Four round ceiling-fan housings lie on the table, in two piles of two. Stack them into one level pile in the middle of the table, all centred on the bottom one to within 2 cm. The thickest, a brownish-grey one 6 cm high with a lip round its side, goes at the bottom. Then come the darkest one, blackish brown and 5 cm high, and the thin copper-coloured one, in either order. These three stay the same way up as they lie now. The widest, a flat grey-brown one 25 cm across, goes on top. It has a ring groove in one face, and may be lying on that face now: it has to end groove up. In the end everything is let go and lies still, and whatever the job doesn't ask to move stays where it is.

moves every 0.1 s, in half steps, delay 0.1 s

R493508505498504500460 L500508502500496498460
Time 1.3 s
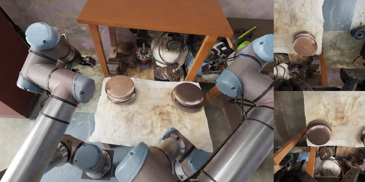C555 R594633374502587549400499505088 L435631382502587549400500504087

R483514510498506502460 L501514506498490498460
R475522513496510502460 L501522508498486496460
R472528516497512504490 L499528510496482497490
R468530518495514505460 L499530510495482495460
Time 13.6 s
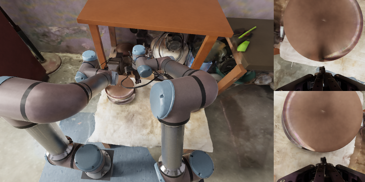C555 R503719423498600500479499598000 L436719410502600501520500402000

R487516494 L514518500
R485510494 L516512500
R487506496 L514506500
R489504495 L512504500
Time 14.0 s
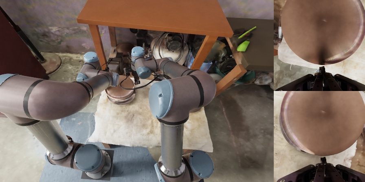C555 R501721422498600500479499598000 L438721410502600501520500402000

R490502497 L512502498
R492500497 L510502501
R492500497498500500500 L510500501
R494500497 L508500501
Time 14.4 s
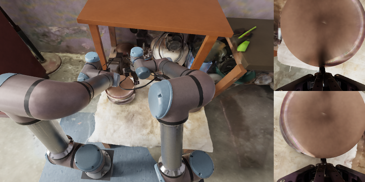C555 R500721422498600500479499598000 L439722410502600500520500402000

R494500497 L508500501
R492500497 L508498501
R491500495 L510498501
R489500495 L510498501
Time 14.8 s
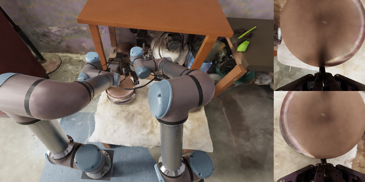C555 R500721422499600500479500598000 L439722410502600500520500402000

R489498495 L510496503
R489498495 L510496503
R489494495 L510492503
R489488495501498504500 L510486503502500498500
R489476495 L510476503
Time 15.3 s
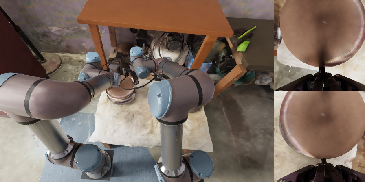C555 R500721422499600500480500598000 L439722410501600500521500402000

R489466495 L510464503
R489462495 L510460503
R490468497 L510468503
R490476497 L510476503
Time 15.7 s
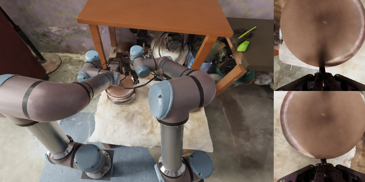C555 R500718422499600500479500598000 L439719410501600500521500402000

R490484497 L510484503
R489490495 L510490503
R489492495 L510492503
R489494495 L510494503
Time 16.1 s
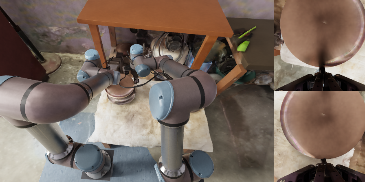C555 R500717422498600500479500598000 L439717410501600500521500402000

R489494495 L510494503
R489496495 L510494503
R489496495 L510494503
R489496495 L510494503
R489496495 L510494503
R489496495 L510494503
R489496495 L510494503
R489496495 L510494503
R494496485 L515494492
R499494474 L520494481
R503494463 L524494471
R505494457 L525496462
R507494457 L527496462
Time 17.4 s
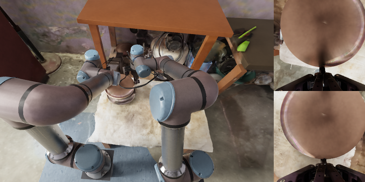C555 R500716420498600500479500598000 L440717408501600500521500402000

R505496461 L526496466
R500504470 L521504475
R497512478 L518512486
R494512487 L515512492
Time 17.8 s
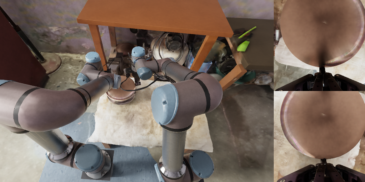C555 R502716416498600500479500598000 L442717404501600500521500402000

R493516491 L512516497
R491518493 L512518498
R491516493 L510516501
R491518493 L510514501
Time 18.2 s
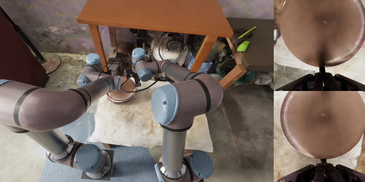C555 R502718415498600500479499598000 L442719403501600501521500402000

R491516495 L510512501
R491512495 L510510501
R489510495 L510508501
R493508495 L508506499
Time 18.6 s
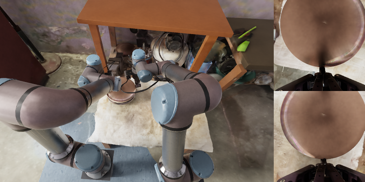C555 R502720415498600500479499598000 L442720403501600501521500402000

R498506496498500500500 L504506498
R501504496 L502504498
R504502498 L498502498
R506502499 L496502497
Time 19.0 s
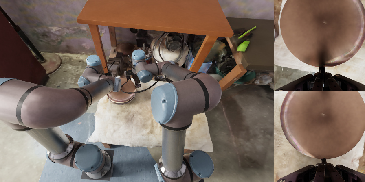C555 R502720415498600500479500598000 L442721403502600501521500402000

R508500501 L494502497
R508500501 L493502495
R510500501 L491500495
R510498501 L493500495
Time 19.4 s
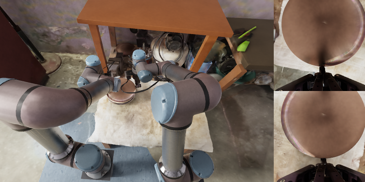C555 R503721415498600500479500598000 L442721403502600501521501402000

R510498501 L493498495
R510496499 L493498495
R510496499 L491496495
R510494499 L491496495
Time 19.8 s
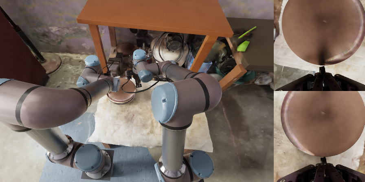C555 R504720415498600499479500598000 L441721403502600501521501402000

R510496499 L491496495
R510496499 L491496495
R510496499 L493496495
R510494501 L494496497
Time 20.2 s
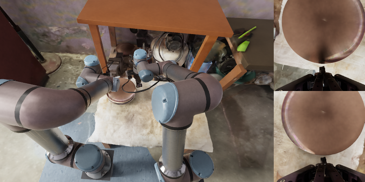C555 R504720415498600499479500598000 L440721403502600501521500402000

R510494501 L494496497
R508496499 L494496497
R506496499 L496498497
R504498499 L498498498
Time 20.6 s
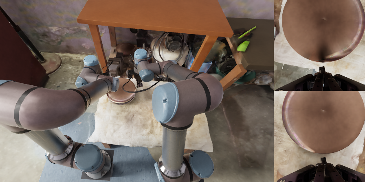C555 R505720416498600499479500598000 L439720403502600501521500402000

hold
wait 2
R503488492500506500540 L499488504498506502540
R502478488500510500540 L497478510498510502540
R504470481500516500540 L496468517498516502540
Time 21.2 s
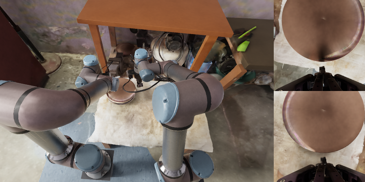C555 R506719415498600499480500598000 L439720402502600501520500402000

R504466481500518500540 L496466519500516500540
R503472475500522500534 L495470525500522500532
R502480469500526500518 L496478531500526500517
R502496467500528500500 L498496533500528500500
